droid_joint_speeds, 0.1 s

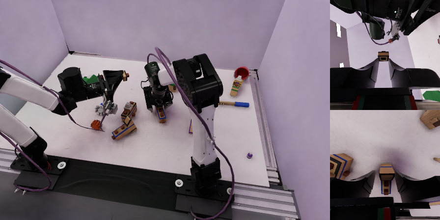R joints 35 109 69 -21 6 9, 351 -79 27, 46 19 -87, 41 -91 2, 61. L joints -33 79 23 55 25 107, 317 61 212, 54 -84 -4, 23 19 -95, 30. Camera -346 -219 727, 70 11 -71, 15 -99 0

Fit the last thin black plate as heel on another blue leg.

[-0.01, 0.01, 0.02, 0.00, 0.00, 0.00, 0.34, 0.00, 0.00, 0.00, 0.00, 0.00, 0.00, 0.79]
